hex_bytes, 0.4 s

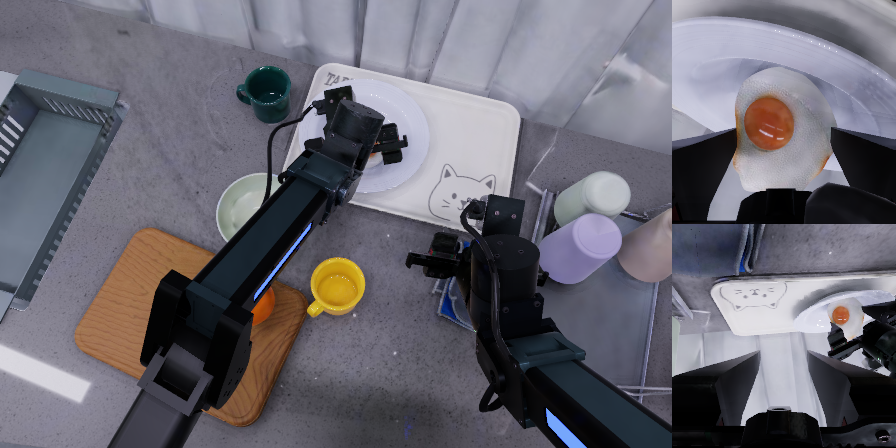R 175 631 221, 0 64 77, -98 -15 13, 44. L 44 725 420, 19 72 66, -96 29 -4, 73. Camera 778, 1 93 36, 100 -1 0

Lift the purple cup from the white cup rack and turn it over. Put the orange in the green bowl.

7EB76E7B78627F980401880180E7007FE81581C004
